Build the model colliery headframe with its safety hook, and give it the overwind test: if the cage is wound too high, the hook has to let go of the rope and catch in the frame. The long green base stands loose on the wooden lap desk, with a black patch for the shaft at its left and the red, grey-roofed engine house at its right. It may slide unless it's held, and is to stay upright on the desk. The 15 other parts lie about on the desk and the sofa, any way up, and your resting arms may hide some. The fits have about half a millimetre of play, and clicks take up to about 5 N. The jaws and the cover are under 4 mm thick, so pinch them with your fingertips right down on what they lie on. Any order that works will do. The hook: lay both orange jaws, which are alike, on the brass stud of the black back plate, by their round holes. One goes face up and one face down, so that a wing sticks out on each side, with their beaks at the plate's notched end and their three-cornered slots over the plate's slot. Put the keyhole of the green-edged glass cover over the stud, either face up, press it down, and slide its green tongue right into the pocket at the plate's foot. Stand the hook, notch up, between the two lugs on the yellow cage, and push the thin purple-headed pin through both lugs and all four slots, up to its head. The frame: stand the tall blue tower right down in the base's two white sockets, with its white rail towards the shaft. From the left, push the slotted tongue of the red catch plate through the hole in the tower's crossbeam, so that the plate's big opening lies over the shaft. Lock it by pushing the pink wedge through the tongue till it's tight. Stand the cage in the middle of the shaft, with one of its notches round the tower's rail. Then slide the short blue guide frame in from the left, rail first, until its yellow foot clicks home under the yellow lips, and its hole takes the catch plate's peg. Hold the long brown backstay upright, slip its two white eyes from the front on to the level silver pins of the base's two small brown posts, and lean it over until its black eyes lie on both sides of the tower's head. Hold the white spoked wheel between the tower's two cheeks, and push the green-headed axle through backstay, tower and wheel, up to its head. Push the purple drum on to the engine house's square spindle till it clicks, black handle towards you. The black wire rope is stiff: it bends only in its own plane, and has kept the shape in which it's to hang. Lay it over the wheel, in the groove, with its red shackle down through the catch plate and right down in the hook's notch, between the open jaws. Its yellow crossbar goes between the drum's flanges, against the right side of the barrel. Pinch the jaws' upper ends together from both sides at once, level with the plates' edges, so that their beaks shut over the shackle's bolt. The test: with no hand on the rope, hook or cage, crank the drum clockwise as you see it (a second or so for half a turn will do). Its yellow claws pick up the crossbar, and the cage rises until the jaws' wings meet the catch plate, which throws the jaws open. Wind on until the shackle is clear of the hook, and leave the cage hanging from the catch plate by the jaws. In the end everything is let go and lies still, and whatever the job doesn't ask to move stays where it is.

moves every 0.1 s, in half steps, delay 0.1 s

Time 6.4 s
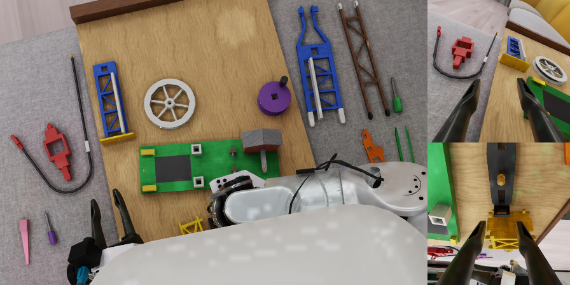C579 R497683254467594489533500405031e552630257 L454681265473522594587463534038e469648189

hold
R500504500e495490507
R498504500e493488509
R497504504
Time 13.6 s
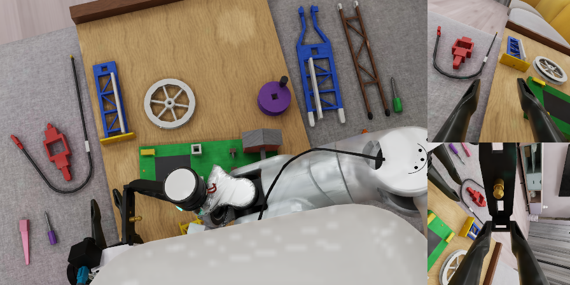C579 R472652267412541524466410527019e549616265 L454681265473522594587463534038e469648189

R536544540472548473490e496496501
R542544533472546472490e496496501
R547546525474546470490e496496501
R550544516474542468490e496496501
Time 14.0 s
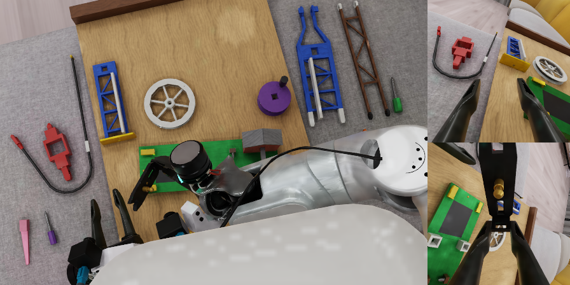C579 R481662275435564541464426558019e549615265 L454681265473522594587463534038e469648189

R553542508475540466490e496496501
R557540500475538464490e496496501
R557536494475534466490e498496502
R558528489477532466490e498496502
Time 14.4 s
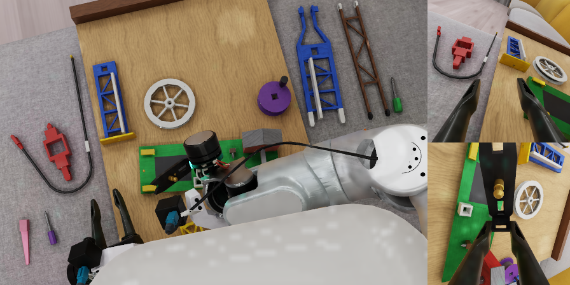C579 R492671276467585541469449580019e548614265 L454681265473522594587463534038e469648189

R557524484477530466490e498496502
R554520480478526468490e498498502
R552516477478522468490e498498500
R548510475480520469490e496498501
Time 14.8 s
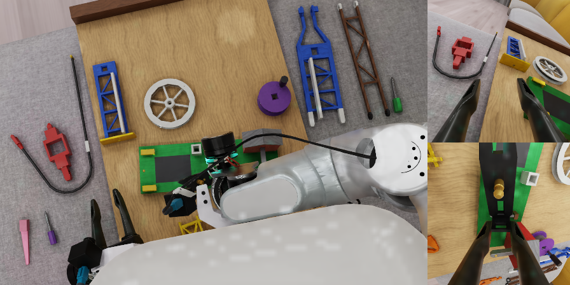C579 R504675272497596529478471593019e547613266 L454681265473522594587463534038e469648189

R542506476482518471490e496498501
R538502475482518475490e496498499
R536500477483516477490e498498500
R532498478487512480490e498498500
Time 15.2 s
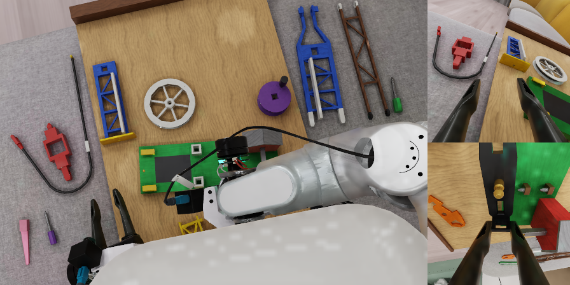C579 R513676266520597514487488598019e547613266 L454681265473522594587463534038e469648189

R527498482489510482490e498498500
R521498483488508484490e498500500
R516498488492506487490e498500500
R510498489493504491490e498500500
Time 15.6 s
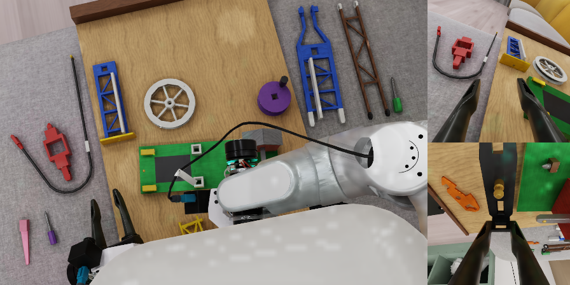C579 R518676263533594504493498600019e547613266 L454681265473522594587463534038e469648189

R507498493497502495490e500500500
Re500498500
hold
hold
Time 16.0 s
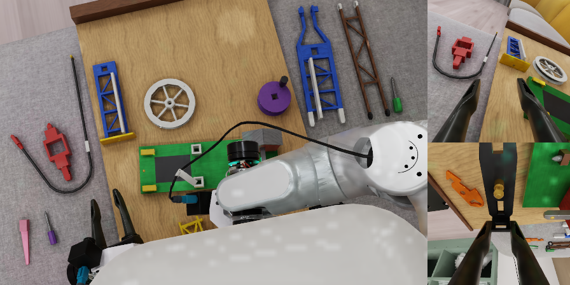C579 R520675262535594501494501600019e547613266 L454681265473522594587463534038e469648189

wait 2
R498518502e499516496
R498552502e496546483
R501560496e497552479
R501534492e500528488
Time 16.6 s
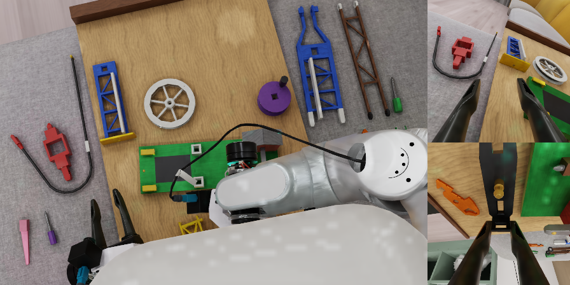C579 R519682262535593502494500600019e546617264 L454681265473522594587463534038e469648189

R498508498
hold
hold
hold
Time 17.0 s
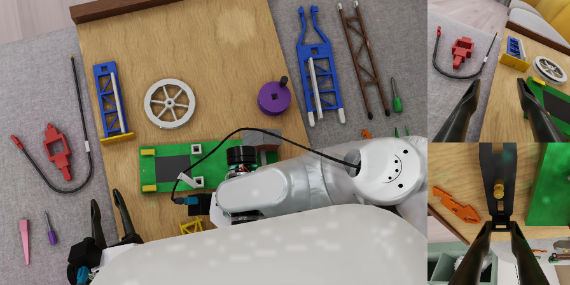C579 R520684262536593501495501600019e546620263 L454681265473522594587463534038e469648189

R500504500
R500506500
R500506498
R500506498e487488504
R502506500e485486504
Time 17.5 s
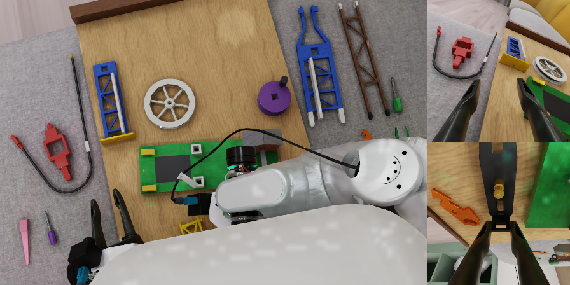C579 R519685261535594501495501600019e546620263 L454681265473522594587463534038e469648189

R501502504
R500504502
R500506500
R502506498
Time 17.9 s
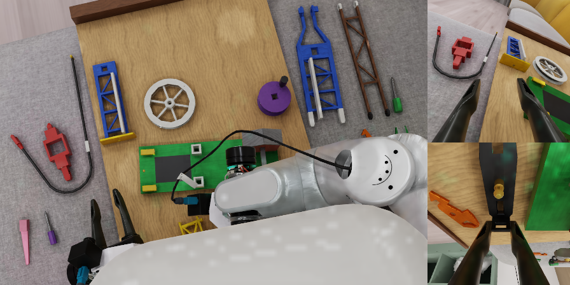C579 R519686262535594502494500600019e544619263 L454681265473522594587463534038e469648189

R502506498
R500506500e490492500
R500504500e488490502
R501502504
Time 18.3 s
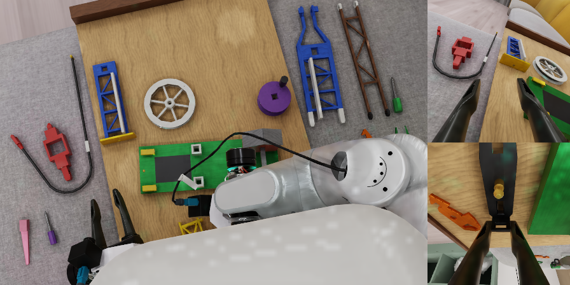C579 R519687261535594501494501600019e543619263 L454681265473522594587463534038e469648189

R502504500
R500506500
R500504500
hold
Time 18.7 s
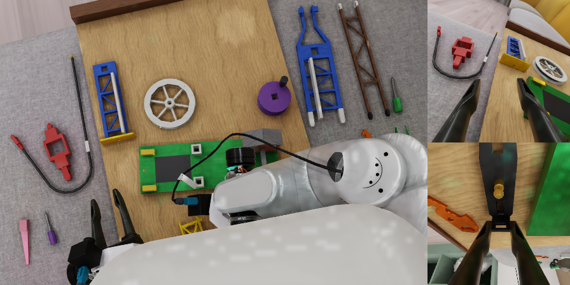C579 R519688262535594501495501600019e542619263 L454681265473522594587463534038e469648189

hold
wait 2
R502502498500500500514
R502500498500500500509
R502500500500500500507
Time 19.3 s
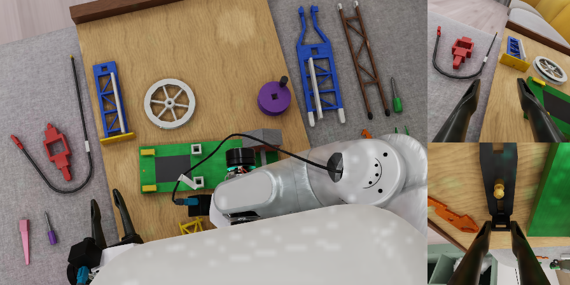C579 R519688262535594501494501600024e542619263 L454681265473522594587463534038e469648189

hold
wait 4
R498496500
R496490499
R496470501
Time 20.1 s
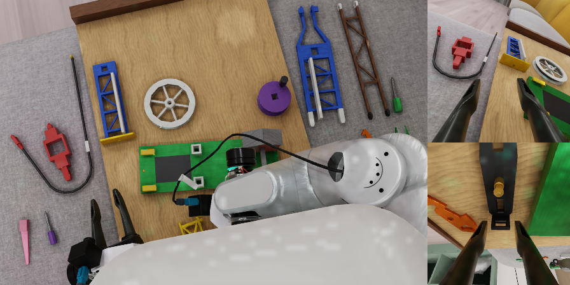C579 R519688262535594502494501600028e542618263 L454681265473522594587463534038e469648189

R495452503
R524442514500502500509
R553440522500502500509
R540464516500502500506e532456513
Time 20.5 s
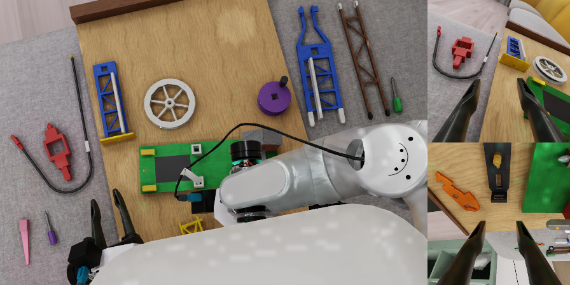C579 R523678263535594501494501600033e546612266 L454681265473522594587463534038e469648189

R512490504e503480505
hold
hold
hold
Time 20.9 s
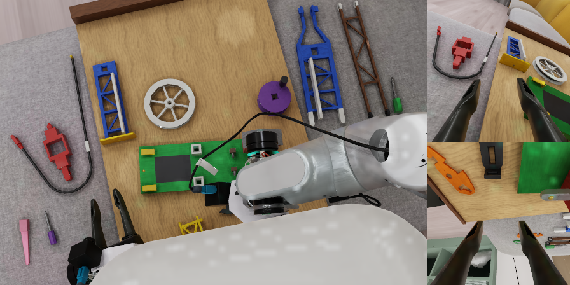C579 R526675265535594501494501600036e550607267 L454681265473522594587463534038e469648189

R498502498500502502500e504502501
R497510491494510511500e514508498
R494518485489520523500e531516497
R493522481487532532500e546524493
R492522483486542538500e559528487
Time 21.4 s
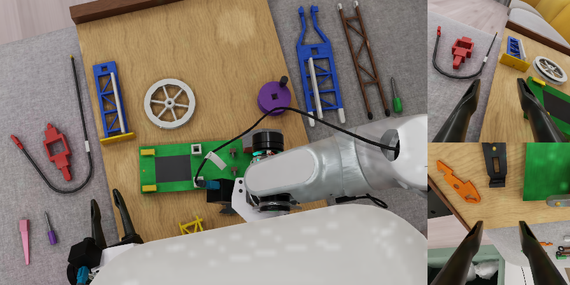C579 R525678263524597493504506600036e554610266 L454681265473522594587463534038e469648189

R496522489486550542500e570530480
R504520499491558545500e577530471
R518516513498564542500e583524462
R536510528504568539500e584516452
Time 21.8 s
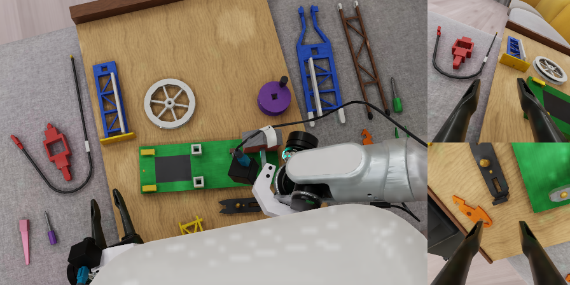C579 R524682262487598485537519591036e568615262 L454681265473522594587463534038e469648189

R557504539511568532500e581506445
R578500546519568523500e578496441
R596494549526564516500e570486440
R610486547531558509500e562476440
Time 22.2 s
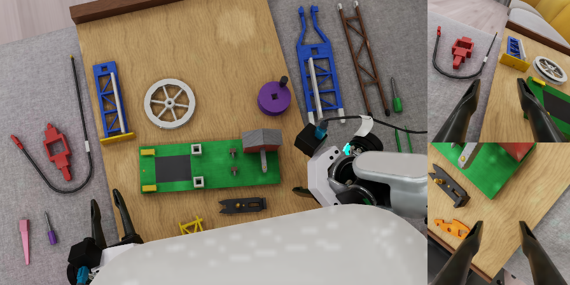C579 R536682271462592509571522567036e584616251 L454681265473522594587463534038e469648189

R615476542532552501500e551468445
R610470533531542497500e539464453
R599466527529532492500e530464460
R584468521526524492500e521468469
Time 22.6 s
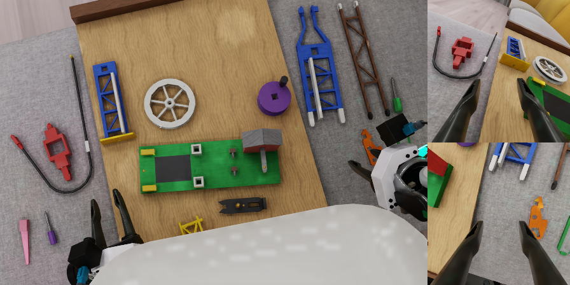C579 R559676280470585543590510543036e594610240 L454681265473522594587463534038e469648189

R563474513519518493500e513474478
R538482506511510496500e508484487
R514492502e503492494
hold
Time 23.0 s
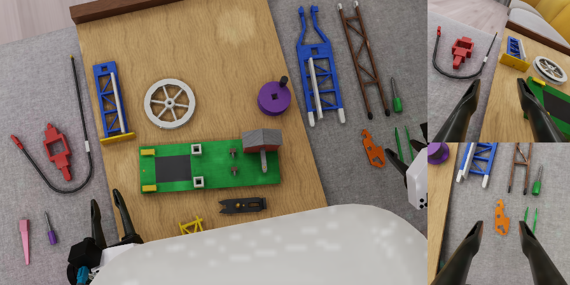C579 R569672282479580556594502533036e597605236 L454681265473522594587463534038e469648189

hold
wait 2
R500510502e498506502
R501532504e493526509
R503558507e486546514
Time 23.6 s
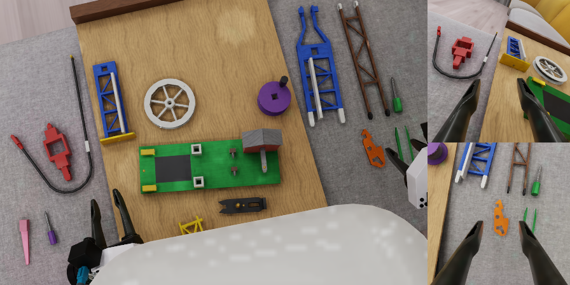C579 R570673283479580556594502533036e596607237 L454681265473522594587463534038e469648189

R501574504e478558513
R497578495e474562510
R496568489e475554504
R496546489e484536500
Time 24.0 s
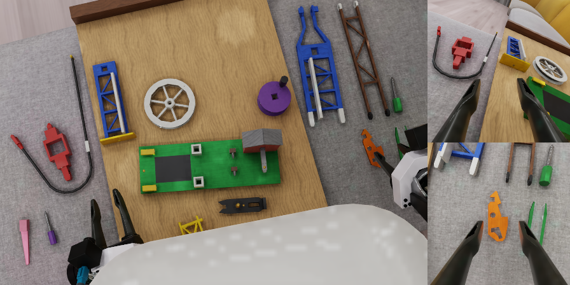C579 R570688283479580556594502533036e593617239 L454681265473522594587463534038e469648189

R499520496e492516499
hold
hold
hold
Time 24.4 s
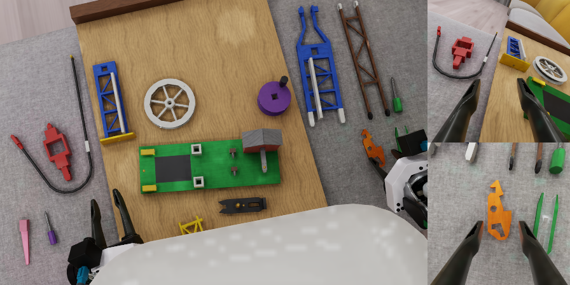C579 R570692282479580556594502533036e591621239 L454681265473522594587463534038e469648189

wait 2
R498502502498502500500
R498504502
R497504504498502502500
R497504504
R497504504
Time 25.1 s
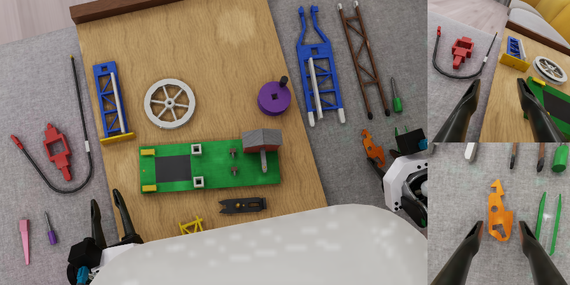C579 R569693282479581555595503532036e590621239 L454681265473522594587463534038e469648189

R500504502
R500504502
R499504504
R499504504
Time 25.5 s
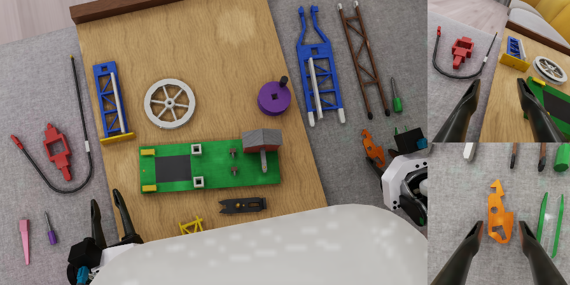C579 R569694283479581555595503532036e590622239 L454681265473522594587463534038e469648189

hold
R498502502
R498502502
R500504502
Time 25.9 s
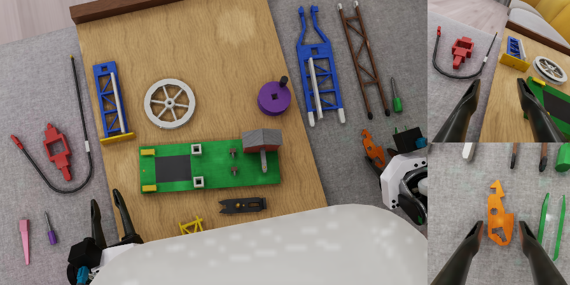C579 R569694283479581555595503532036e589623240 L454681265473522594587463534038e469648189

R499504504
R497504504
R500504502
R500504502
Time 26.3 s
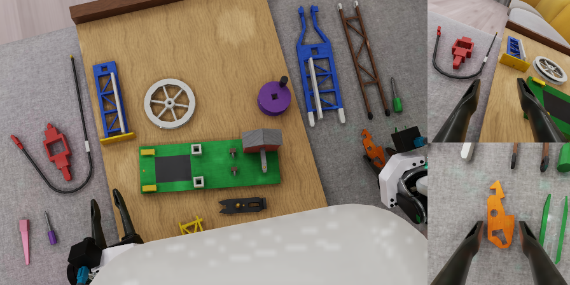C579 R568695284479581555595503532036e588624240 L454681265473522594587463534038e469648189

R500504502
R498504502
R497504504
R500502502500500500463
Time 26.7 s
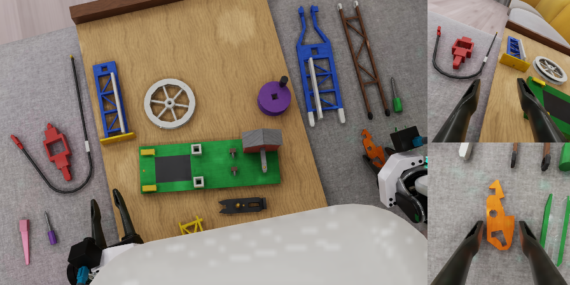C579 R568696284479581555595503532036e588624240 L454681265473522594587463534038e469648189

R500502500500500500463
R500502498498500500472
R500502498498500500472
R500500500500500500473
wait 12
R500488500
R500474500
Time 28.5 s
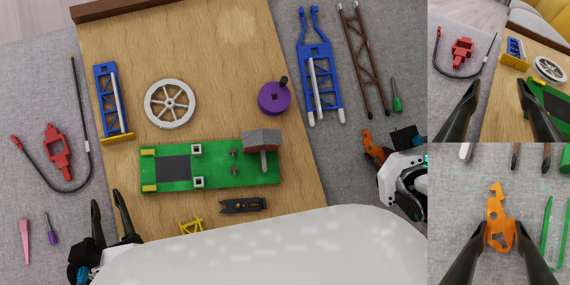C579 R568696284478581555595503532028e588624240 L454681265473522594587463534038e469648189

R481454495
R459440488
R438436481
R425436477
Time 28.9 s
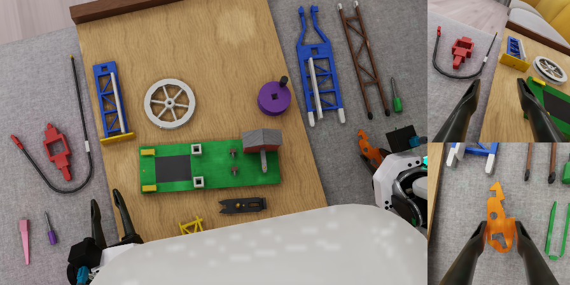C579 R562686282479581555595503532028e591619240 L454681265473522594587463534038e469648189

R417436473
R419434474
R409452476500484510490
R452462483502502500490
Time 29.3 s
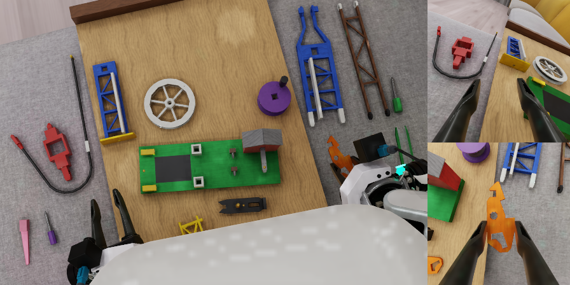C579 R545674276476581554594505535028e592618239 L454681265473522594587463534038e469648189

R459452480501512494490e456622386
R458438471500522490490e429626392
R448424468500524490490e405616421
R469440479499526494490e423580448
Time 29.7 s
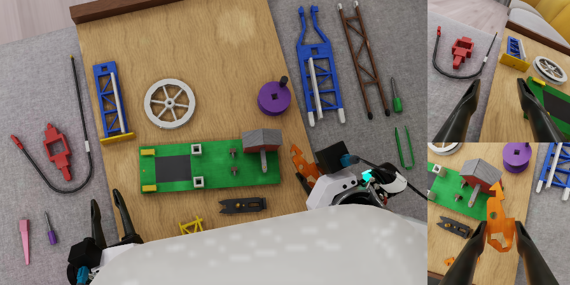C579 R532667272471580553591505542028e586632230 L454681265473522594587463534038e469648189

R489460490498524498490e446548468
R499482496500514502490e476520484
R500494500
hold
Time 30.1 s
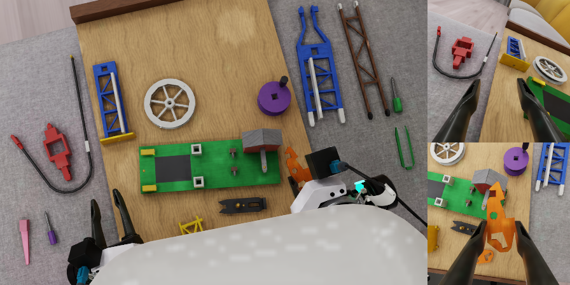C579 R529661270479581555595503532028e578641224 L454681265473522594587463534038e469648189

hold
R496502501500496498490e499500504
R487510504501484494490e499500510
R473522504504468488490e495500518
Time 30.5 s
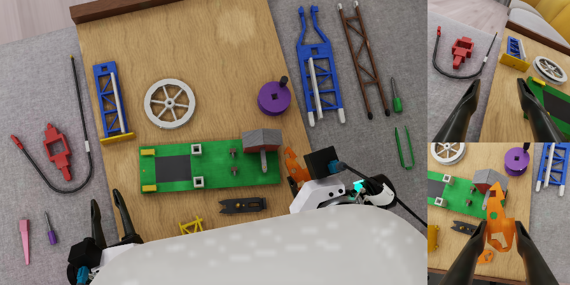C579 R528661270478581554594502535028e577641225 L454681265473522594587463534038e469648189

R461532504504454486490e494498527
R453542501504444486490e493496533
R450548495502438486490e492494537
R451552487500436490490e490492539
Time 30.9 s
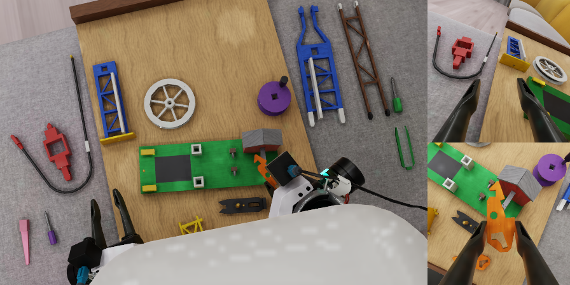C579 R519669270467582546575493566028e576640230 L454681265473522594587463534038e469648189

R458552482497436493490e490490537
R471552477493442495490e491490535
R481544477488450496490e493488533
R491536480488460498490e494488529
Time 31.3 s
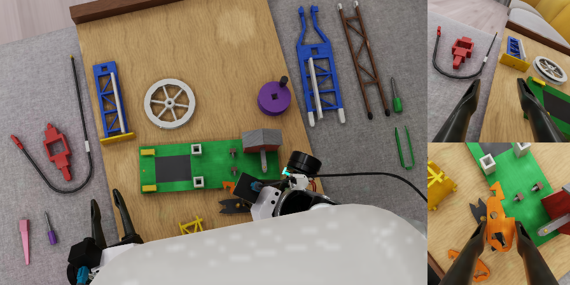C579 R511680265454585524538495592028e574639237 L454681265473522594587463534038e469648189

R498526488492472499490e495492521
R501516492494484499490e496494512
R500506498498494500490e499498506
hold
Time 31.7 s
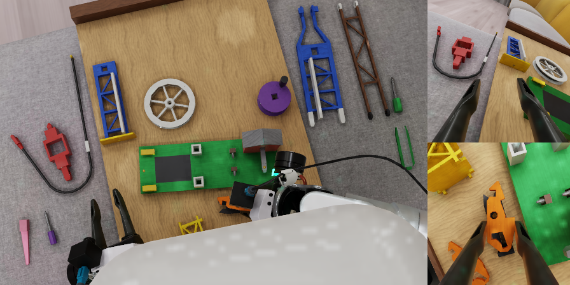C579 R510685262451587510521500598028e573637241 L454681265473522594587463534038e469648189

hold
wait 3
R502504500500502498490
R500504500
R498504500
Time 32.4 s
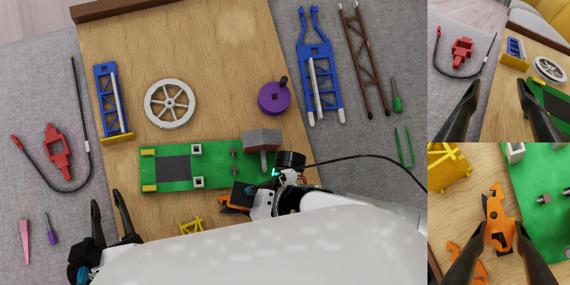C579 R511685262452587511521500598028e573637242 L454681265473522594587463534038e469648189

R500506500
R500506498
R498504498
R498504498
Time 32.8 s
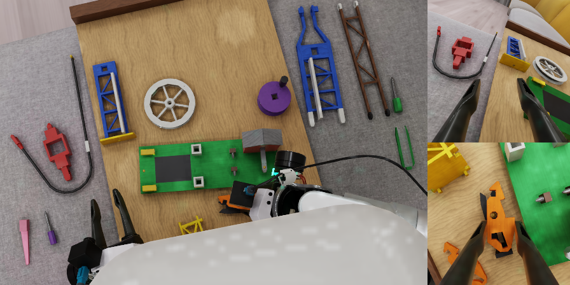C579 R511686262452587511522499598028e573637241 L454681265473522594587463534038e469648189

R498504498
R498504498
R498506498
R498506498
